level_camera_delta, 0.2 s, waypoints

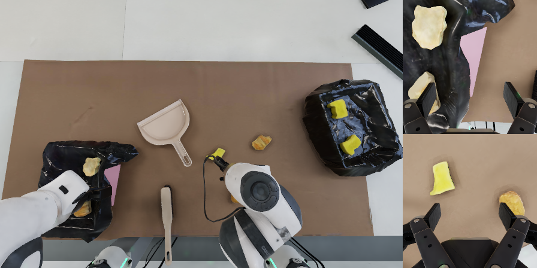R 115 652 -48, 1 100 3, 75 1 -67, 87. L -339 585 -99, -2 100 5, 100 2 5, 85. Camera 761, 2 99 14, 100 -2 0

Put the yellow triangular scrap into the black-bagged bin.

R464518554496528502499 L584490558493514499499
